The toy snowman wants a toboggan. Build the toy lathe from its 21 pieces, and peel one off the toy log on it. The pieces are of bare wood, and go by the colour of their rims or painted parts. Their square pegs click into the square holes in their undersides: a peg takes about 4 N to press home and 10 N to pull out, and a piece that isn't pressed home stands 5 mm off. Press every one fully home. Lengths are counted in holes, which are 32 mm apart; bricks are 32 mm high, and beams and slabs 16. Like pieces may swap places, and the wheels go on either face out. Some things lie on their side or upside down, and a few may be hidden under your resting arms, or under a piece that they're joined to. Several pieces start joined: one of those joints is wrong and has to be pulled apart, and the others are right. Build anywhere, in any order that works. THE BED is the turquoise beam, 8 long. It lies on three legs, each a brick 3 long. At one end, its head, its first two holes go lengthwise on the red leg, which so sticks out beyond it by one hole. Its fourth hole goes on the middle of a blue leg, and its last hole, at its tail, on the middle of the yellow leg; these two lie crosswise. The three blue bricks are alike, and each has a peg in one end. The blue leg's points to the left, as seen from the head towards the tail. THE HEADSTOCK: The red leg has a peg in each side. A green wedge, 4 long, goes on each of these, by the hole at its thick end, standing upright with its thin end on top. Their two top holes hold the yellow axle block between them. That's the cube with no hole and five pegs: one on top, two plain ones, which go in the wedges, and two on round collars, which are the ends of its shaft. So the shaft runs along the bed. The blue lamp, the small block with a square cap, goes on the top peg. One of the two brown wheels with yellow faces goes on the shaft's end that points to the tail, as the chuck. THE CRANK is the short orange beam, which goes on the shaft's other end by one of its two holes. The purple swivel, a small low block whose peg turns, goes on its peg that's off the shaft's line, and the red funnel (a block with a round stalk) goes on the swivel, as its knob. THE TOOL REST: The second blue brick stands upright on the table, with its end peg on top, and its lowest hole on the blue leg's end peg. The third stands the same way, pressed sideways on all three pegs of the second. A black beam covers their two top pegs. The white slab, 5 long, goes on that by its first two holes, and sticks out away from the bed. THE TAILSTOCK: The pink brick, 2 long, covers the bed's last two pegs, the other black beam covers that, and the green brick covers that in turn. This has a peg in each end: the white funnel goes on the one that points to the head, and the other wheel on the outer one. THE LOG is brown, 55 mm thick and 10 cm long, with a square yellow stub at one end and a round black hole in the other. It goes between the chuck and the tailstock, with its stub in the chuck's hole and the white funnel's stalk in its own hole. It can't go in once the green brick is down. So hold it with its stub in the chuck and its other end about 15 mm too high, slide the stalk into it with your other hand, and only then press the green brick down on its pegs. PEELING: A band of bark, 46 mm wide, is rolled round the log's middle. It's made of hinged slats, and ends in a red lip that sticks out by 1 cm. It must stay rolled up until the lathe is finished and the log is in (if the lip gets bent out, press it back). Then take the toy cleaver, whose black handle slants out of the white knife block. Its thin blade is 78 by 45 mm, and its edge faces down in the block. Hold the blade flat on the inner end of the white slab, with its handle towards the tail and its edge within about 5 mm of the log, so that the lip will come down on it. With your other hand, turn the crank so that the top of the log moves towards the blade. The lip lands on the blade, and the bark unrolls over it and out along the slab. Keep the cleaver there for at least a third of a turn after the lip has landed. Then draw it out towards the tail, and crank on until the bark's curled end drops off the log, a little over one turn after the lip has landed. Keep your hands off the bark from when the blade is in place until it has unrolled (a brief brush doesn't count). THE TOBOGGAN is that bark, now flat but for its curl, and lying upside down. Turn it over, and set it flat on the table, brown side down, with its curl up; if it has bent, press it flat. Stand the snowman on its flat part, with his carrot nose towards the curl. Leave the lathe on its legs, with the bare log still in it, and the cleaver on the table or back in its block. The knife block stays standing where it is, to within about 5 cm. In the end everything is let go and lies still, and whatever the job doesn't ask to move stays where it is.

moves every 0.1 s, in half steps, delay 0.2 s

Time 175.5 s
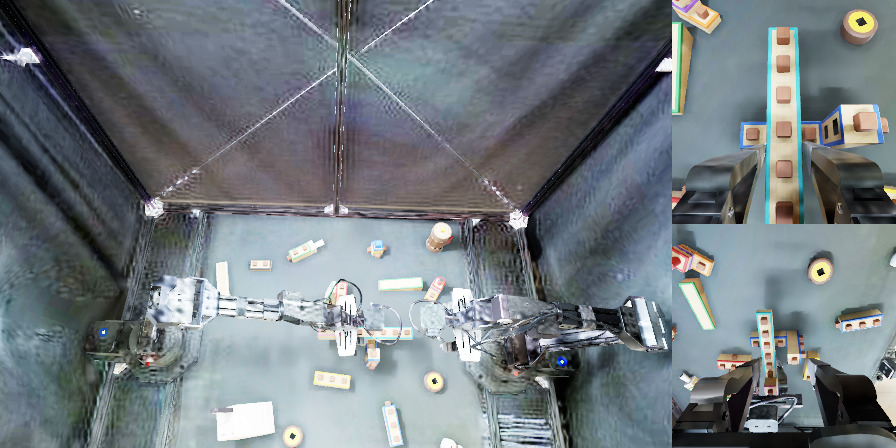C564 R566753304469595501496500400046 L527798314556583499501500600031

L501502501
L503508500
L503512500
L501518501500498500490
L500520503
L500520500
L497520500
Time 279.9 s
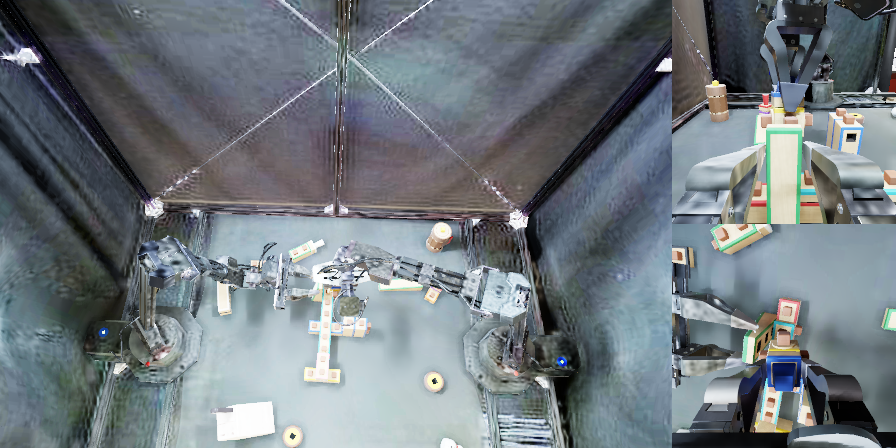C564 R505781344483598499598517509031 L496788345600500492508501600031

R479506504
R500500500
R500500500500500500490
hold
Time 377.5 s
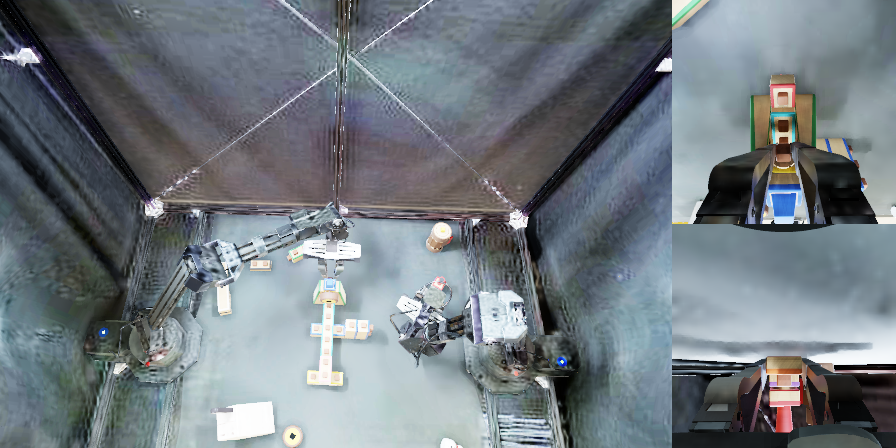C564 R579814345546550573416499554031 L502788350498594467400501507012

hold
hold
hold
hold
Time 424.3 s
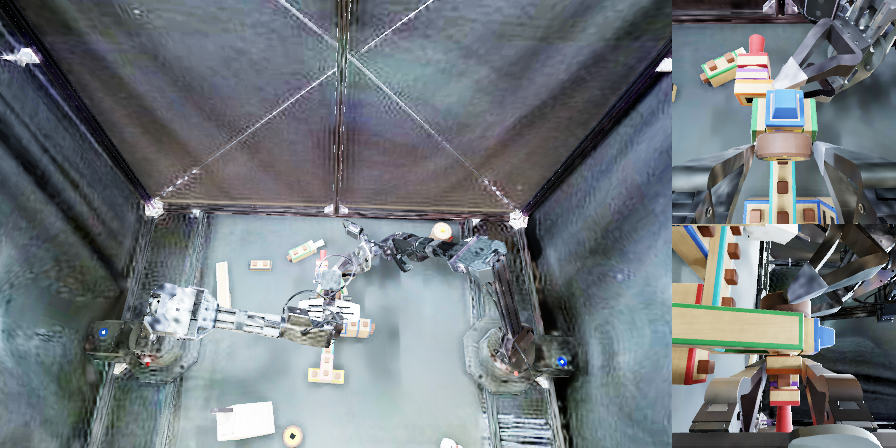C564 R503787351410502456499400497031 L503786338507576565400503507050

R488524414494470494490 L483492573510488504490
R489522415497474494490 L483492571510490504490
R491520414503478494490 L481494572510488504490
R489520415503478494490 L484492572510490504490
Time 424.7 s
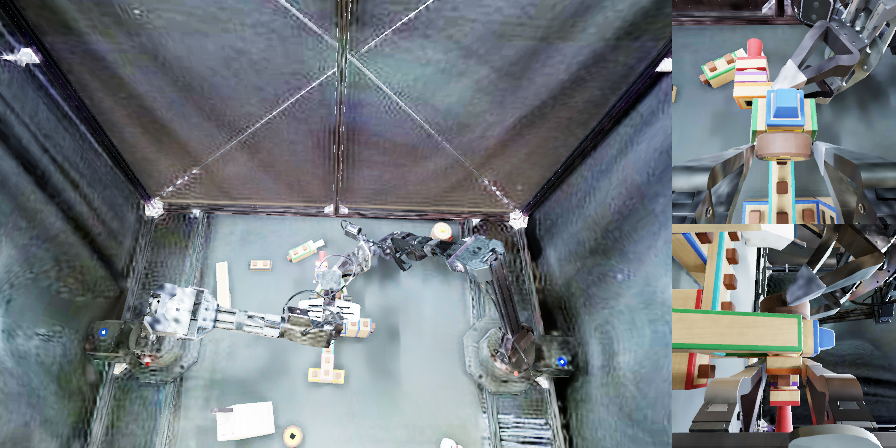C564 R503787351411500454500400499031 L503786338507576565400503508050

R489520415503478494490 L483492573510490504490
R491520414501478496490 L481494572510488504490
R489518415501478496490 L484492572511490503490
R489520415500478494490 L484492572508490503490
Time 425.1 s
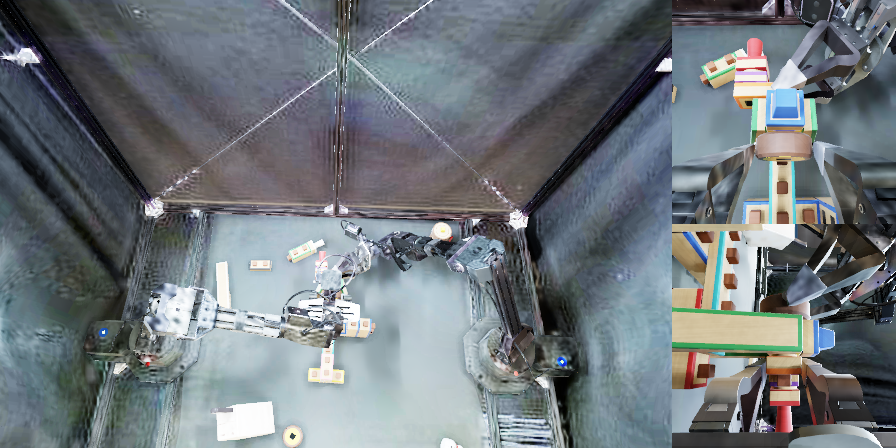C564 R503787351411501454500400498031 L503786338507576565400503508050

R489518415500476494490 L483492573510488504490
R489518415500476494490 L484492572511490503490
R489518415500476494490 L483494573510488504490
R489520415500478494490 L484492572508490503490
R491520414500476494490 L483492573511488503490
R489520415500476494490 L484492572511488503490
R489520415500476494490 L481494572510488504490
R489520415500476494490 L484492572508488503490
R489518415500476494490 L483494571510490504490
R492516435500482494490 L485496554506492503490
R495510455500490497490 L490500535501492501490
R496506470499492499490 L490502521499494501490
R496504482500496500490 L493504510499496501490
R497502489500498500490 L494504503497498500490
R499502490 L494504503
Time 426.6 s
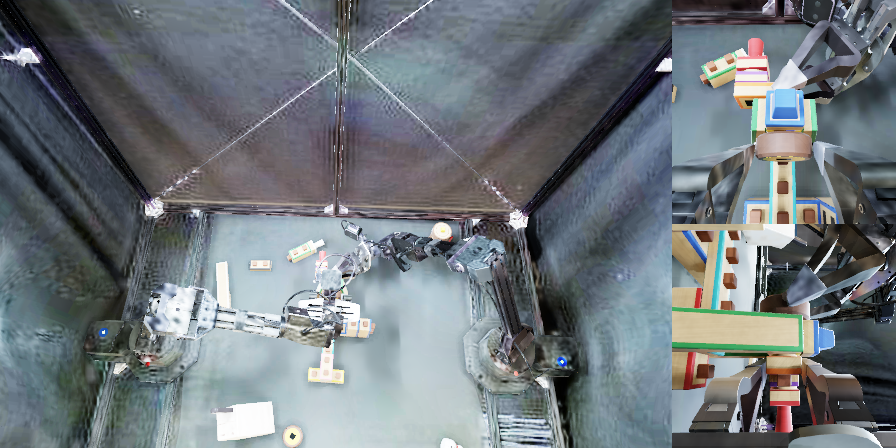C564 R503787351411501455500400499031 L503786338507576565400503507050

R500500497500500500490 L496506496
R500500503499502501490 L496506490494498500490
R501498507 L496508484493500501490
R501496513499506501490 L497508480493500501490
R503494517499506501490 L499508476493502501490
R503494523499508501490 L500508472494502500490
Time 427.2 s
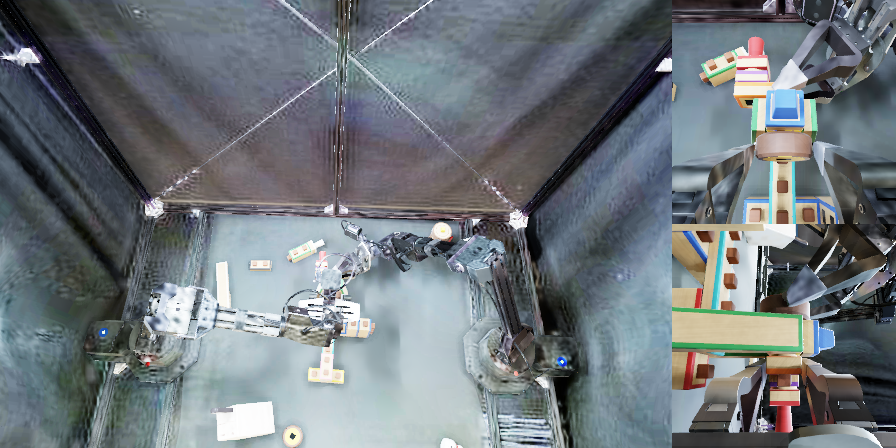C564 R503787351411501455500400498031 L503787338507577564400503507050

R504492524499508504490 L500510472494502500490
R504492524499508504490 L499508470494502500490
R504492524499508504490 L499508473494502500490
R504492524497508503490 L500510472494504500490
R504492524499508504490 L500510472496504501490
R504490524499508504490 L499508473496502501490
R504492524497508503490 L497508472494502500490
R504494524497508503490 L500508472494504500490
R504494524497508503490 L500508472494504500490
R504494524499508501490 L500508472494504500490
R504492524499508504490 L499510473496502501490
R504490524499508504490 L499510473496502501490
R506494523497508503490 L500508472494504500490
R504492524497508503490 L500508472494504500490
R504490524497508503490 L500510472496504501490
R504490524499508504490 L499508470494504500490
R504492524497508503490 L497510472494502500490
R504492524497508503490 L499510473496502501490
R504492524497508503490 L497508472496502501490
R504492524497508503490 L500508472494504500490
R506494523497508503490 L499510470494504503490
R504492524497508503490 L499510473496502501490
R504492524497508503490 L499508470
R506494523499506501490 L499508470494504500490
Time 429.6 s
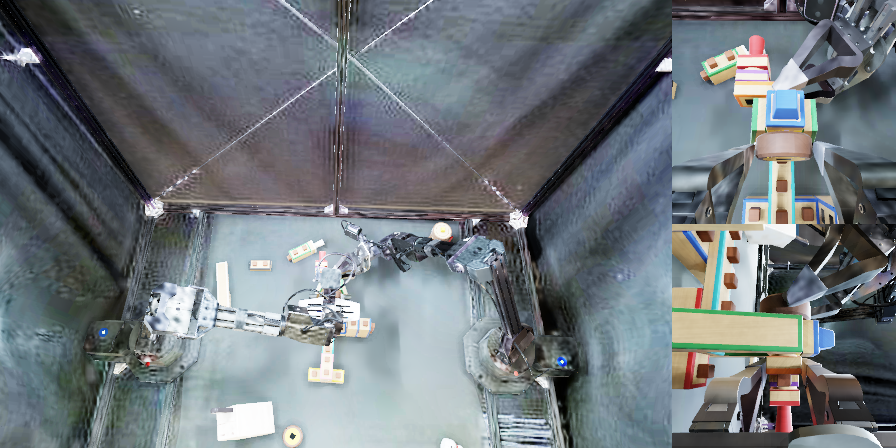C564 R503787351411501455500400498031 L503787338506577563400503506050

R504494521499506501490 L500510472494504500490
R504494521499506501490 L502510470494504500490
R504494521500506503490 L499510470496504501490
R506494520499506501490 L499510470496504501490
R504494516 L500506477
R503498511499504501490 L500504486497502500490
R503500506500502500490 L500502494
R501502499500500500490 L501498499499500499490
R500500500500500500518
R500500500500500500518
R501500499500500500515
L500500494
L500500494
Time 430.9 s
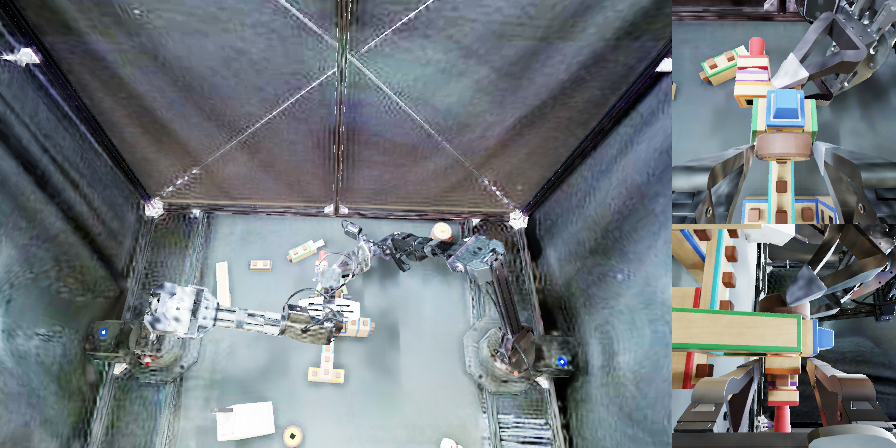C564 R503787351410501456500400499046 L503787338507577563400504506050

L499498496
L500498497
R514502503 L500498494
R525502511 L500498494
R534498517 L500498494
R535496519 L500498494
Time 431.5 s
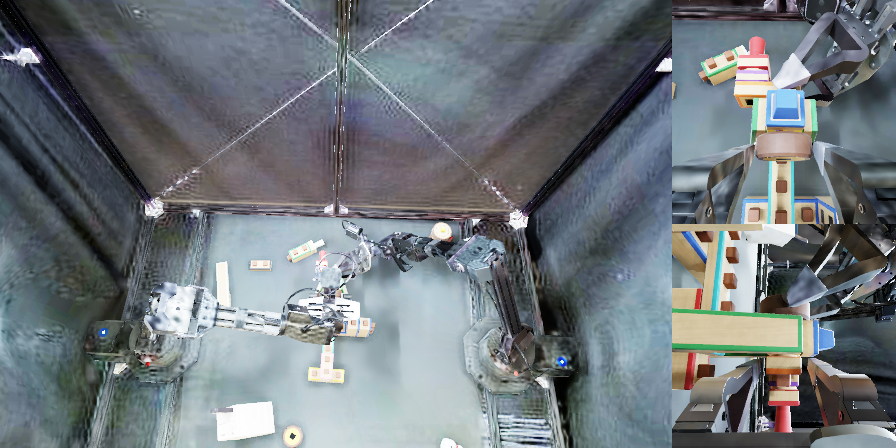C564 R504787351410501456499400499047 L503787338507577563400504506050

R534496514 L500498494
R535496513 L500498494
R523496506 L500498494500500500514
R511496503 L500498494500500500511
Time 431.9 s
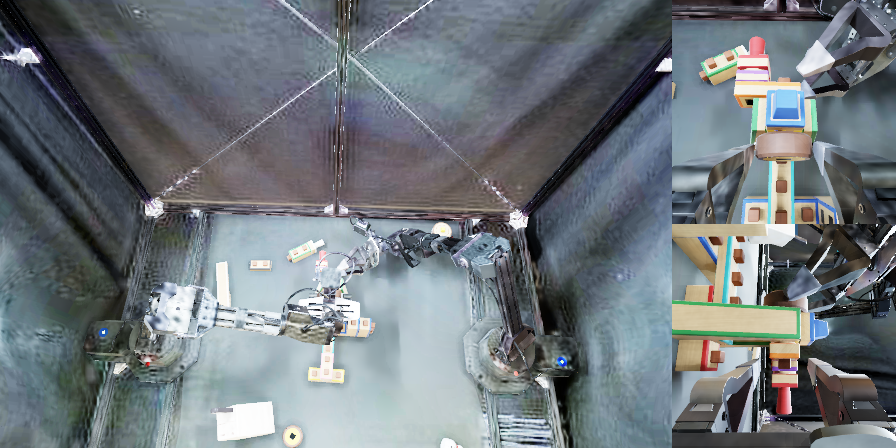C564 R510787355410501456499400499047 L503787338507577563400504506050

R503498497 L500498497500500500509
R501496496
R501498496
R500496497
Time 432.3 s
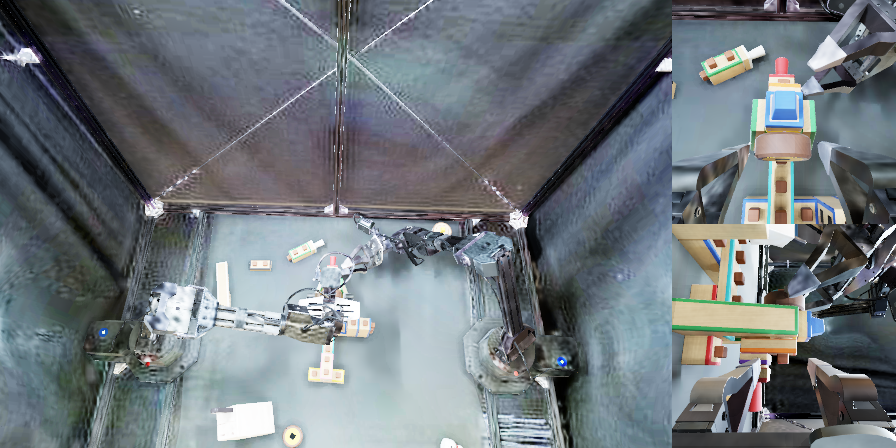C564 R512787356410501456499400499047 L503786338507577563400504506060

R500496494
R501498496 L499490490
R501498496 L497478480
R501498496 L497456469
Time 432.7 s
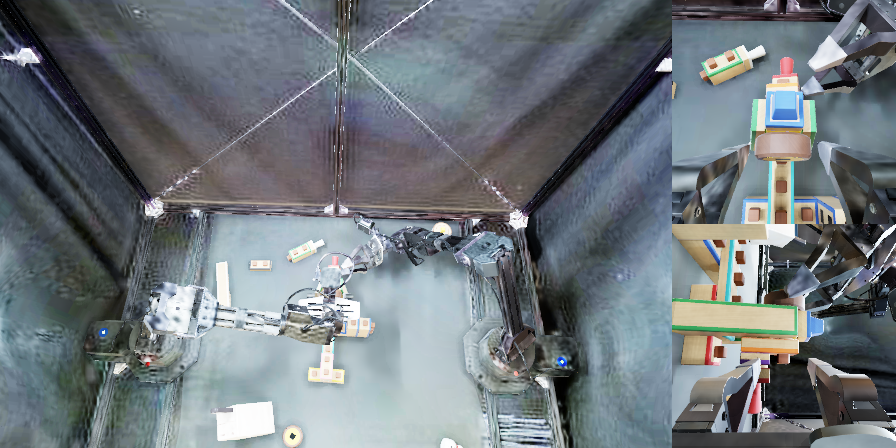C564 R512787356410501456499400499047 L503786338507577563400504506060

R501498496 L497440460
L485420490494490497500
L473408521490480496500
R510486504 L450438563482460490500
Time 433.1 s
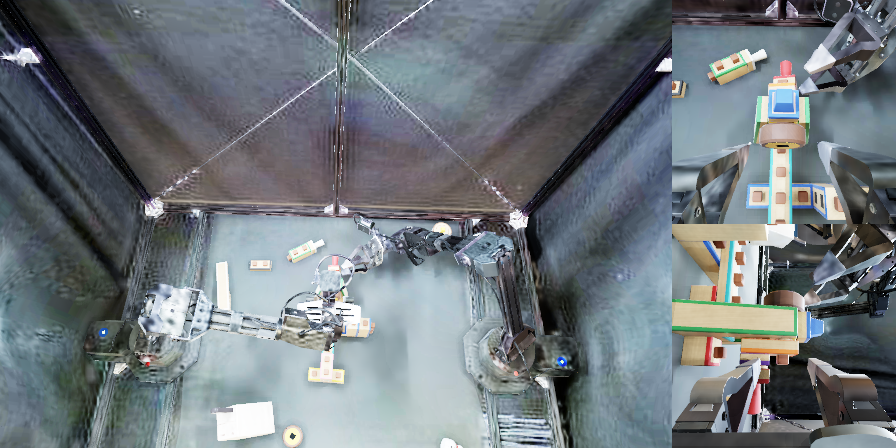C564 R512787356410501456499400499047 L502778333507577563400504505060

R520474511 L430476591473446487500
R513434513504502501500 L420504598472438486500
R499398513508506503500 L415518593472436486500
R470394513528518506500 L413528574472438486491
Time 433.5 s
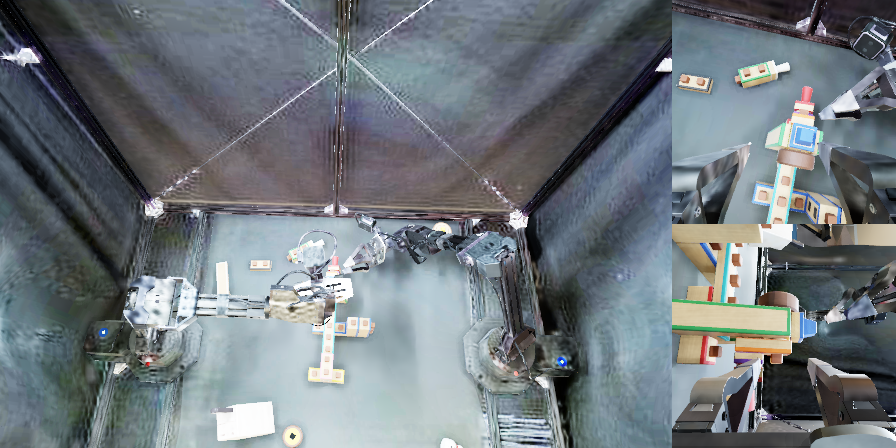C564 R513784356410501456500400498047 L494767343499584554403512481060

R448408518547532507500 L415528564472438486491
R436428518555538507500 L415526556473438487495
R436438518555540507500 L413526552473438487500
R446444522554542503500 L415526545475438486500
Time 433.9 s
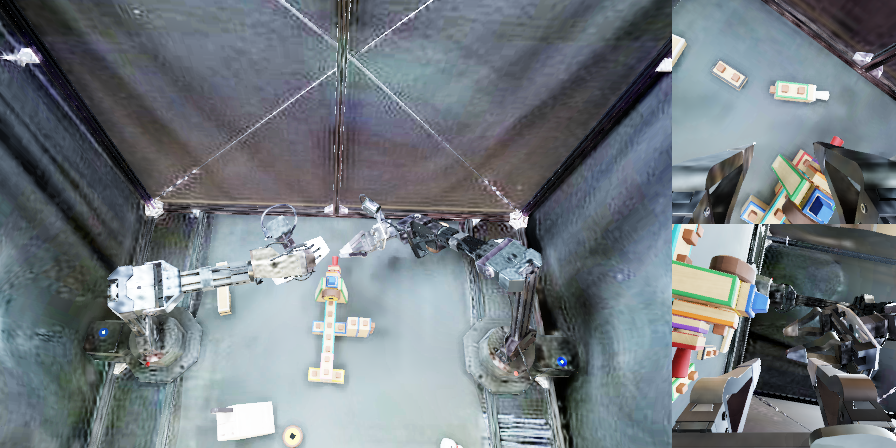C564 R509766360405505469502403478047 L480768356492592538419516443052

R455446525552544499500 L418524539475436486500
R467446521551544495500 L419526532476436484500
R476446518550544490500 L422526526476436484500
R491448511544542485500 L426538522475436483500
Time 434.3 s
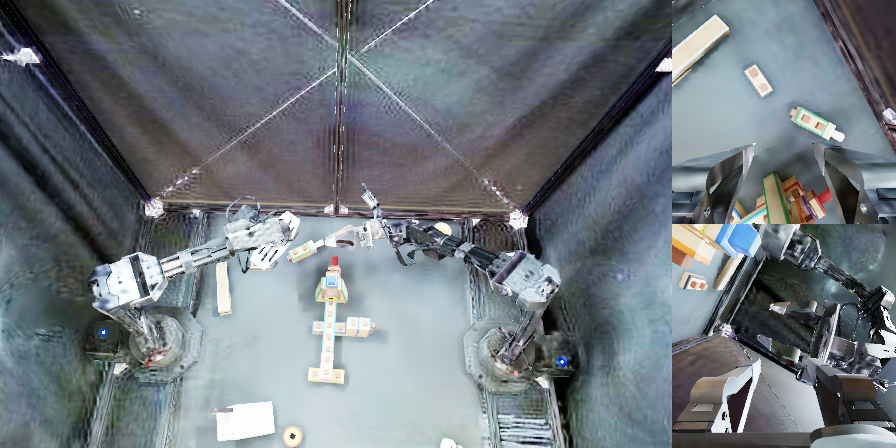C564 R500756365400509497494417445047 L466770364491597522449514415052

R501452507540540480500 L431548521475436483500
R517462497534536475500 L446590517479448487500
R524470490530534471500 L460626511482458493500
R537480478523530466500 L477648497487476496500
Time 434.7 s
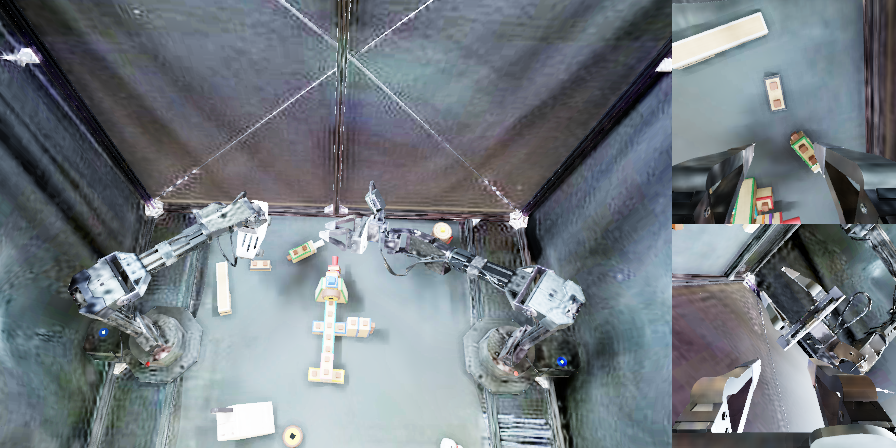C564 R499746367405515526470439427047 L454774369498600508485507401052

R544490468519526462500 L483660489490488501500
R547500465514518463500 L487630487490496504500
R534508469509508469500 L486582489491496506500
R540514461500506466500 L487562487491496506500
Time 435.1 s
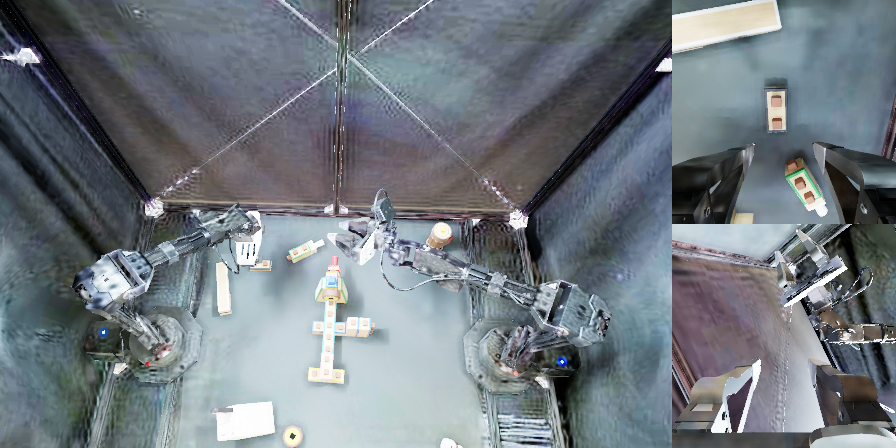C564 R507741363416527546447460426047 L451794370502600505498505400052

R554524441497502458500 L487556490491496506500
R567526423496498450500 L487556490491496506500
R576534409495488446500 L486546489491496506500
R581538400492482443500 L485538490491496506500
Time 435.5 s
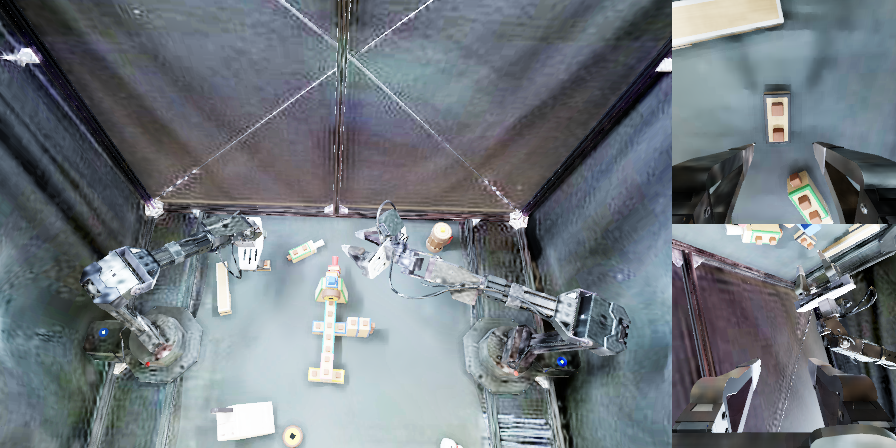C564 R517742355425544550437477426047 L451800370503600505498505400052

R588542393490474442500 L486532489491496506500
R591542385488468442500 L486530489491496506500
R597538385488462445500 L486530489491496506500
R598534386485458448500 L486530489490496507500
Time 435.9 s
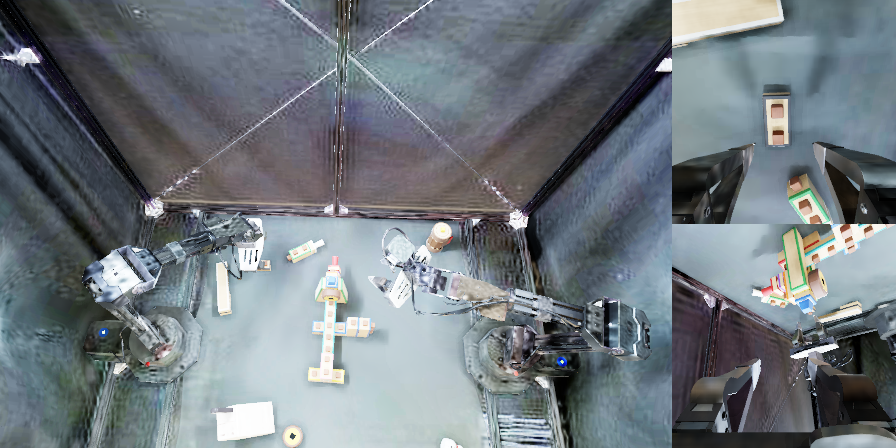C564 R533746337438568539443496418047 L451802370503600505498505400052

R598530392485454450500 L486530489490496507500
R598526397485452453500 L487530490491496506500
R587522414486456460500 L487528490491496506500
R575518428488460465500 L487528490491496506500
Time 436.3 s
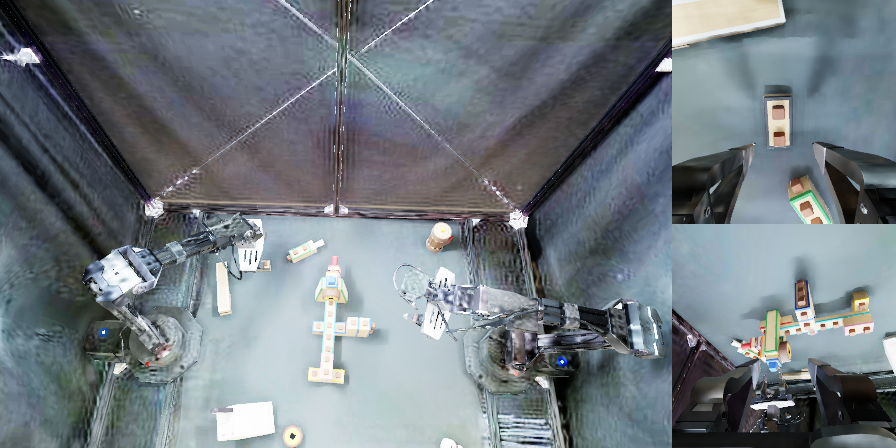C564 R551750318453586518469503405047 L451802370502600504498504400052

R557516447490470473500 L487528490491496506500
R544512456493476479500 L486528491491496506500
R523512475496488484500 L486530491493498507500
R506512489497496489500 L489522491494498506500
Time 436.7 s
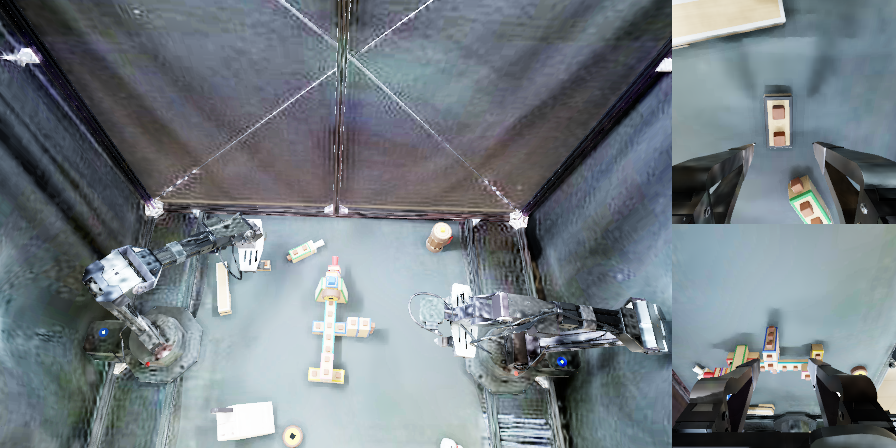C564 R565751306465594503492501400047 L451802370502600504498504400052

R497512497499500490500 L492518491496498504500
R493510499499500493500 L492518491494498503500
R492510500500500494500 L492520491494498503500
R492510500500500494500 L492520491496498504500
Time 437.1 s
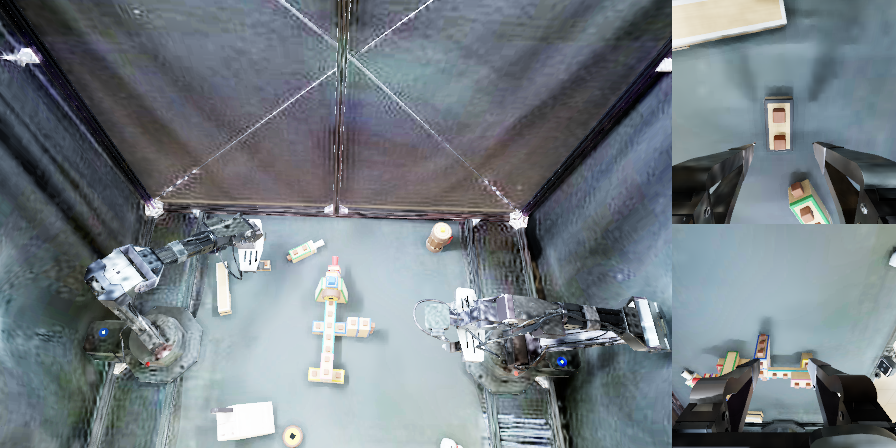C564 R567751303467595501497500400047 L450803370502600503498503400052

R492510500500502494500 L492520491496498504500
R493512501500502492500 L492518491496498504500
R493512501500502492500 L492518491494498503500
R493510501500502494500 L492518491494498503500
R492510500500502494500 L492518491496498504500
R492510500500502494500 L492518491496498504500
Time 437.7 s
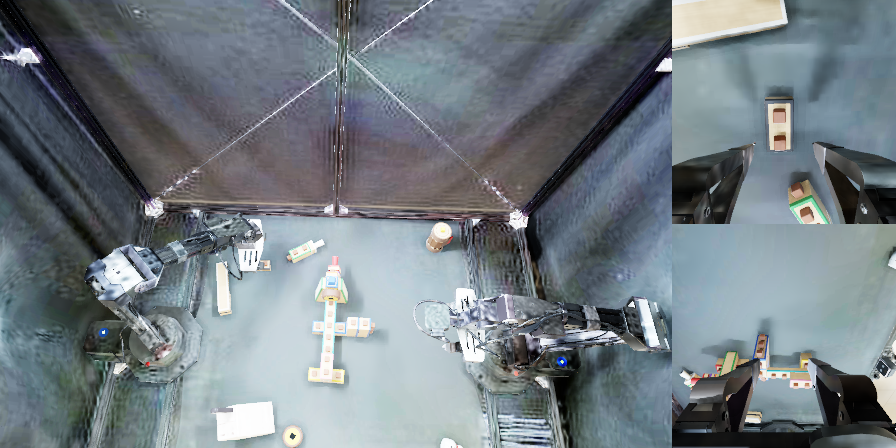C564 R568751303468595500497500400047 L450803370502600503499503400052

R492510500500502494500 L492518491496500504500
R492510500500502494500 L492518491493498504500
R492510500500502494500 L492518491494498503500
R492510500500502492500 L492518491496498504500
R492510500499502493500 L493518493496498504500
R492510500500502494500 L492518491496500504500
R492508500 L493516493496500504500
R492510500500502494500 L492518491494500503500
R492508500500502494500 L492518491494498503500
R492510500499502493500 L492518491496498504500
R492510500499502493500 L493516493496498504500
R492510500500502494500 L492518491496500504500
R493510501500502494500 L492518491494498503500
R491510503501502493500 L492518491496500504500
R490510501501502493500 L493526493496498504500
R492508500500502494500 L493534493496498504500
R492508500500502494500 L492542491496500504500
R492508500500502494500 L492544491496500504500
R492508500500502494500 L492538491494500503500
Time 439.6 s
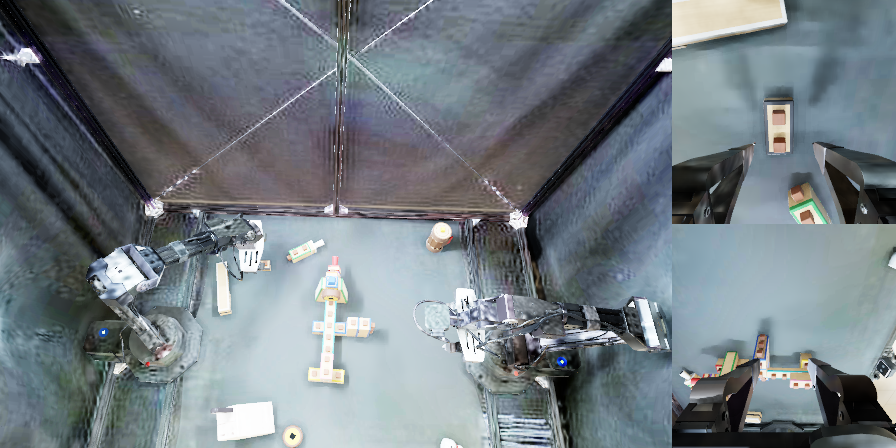C564 R568752303468595500497500400047 L450805370502600503499503400052

R492510500499502493500 L492536491494498503500
R492510500499502493500 L492534491494498503500
R492508500500502494500 L490536493496498504500
R492508500500502494500 L489534491496498504500
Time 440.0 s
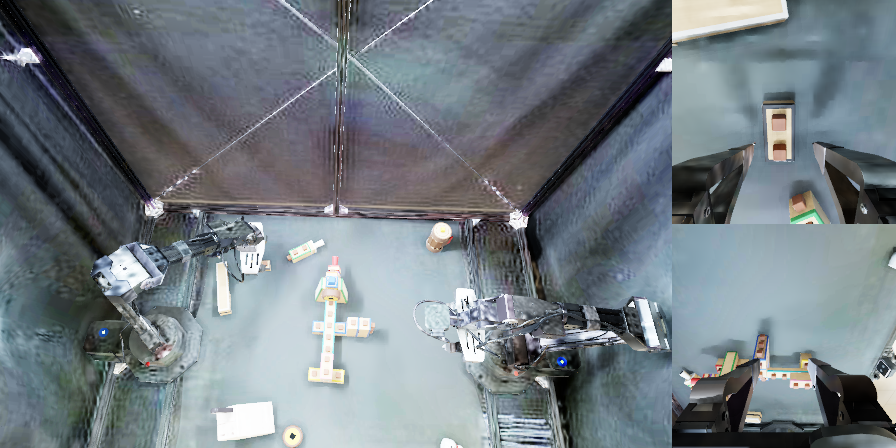C564 R568752303468595500497499400047 L451809370502600503499503400052

R492510500500502494500 L489534491496498504500
R492510500500502494500 L490528490494498506500
R492510500500502494500 L490524490494498506500
R492510500499502493500 L492518491496500504500
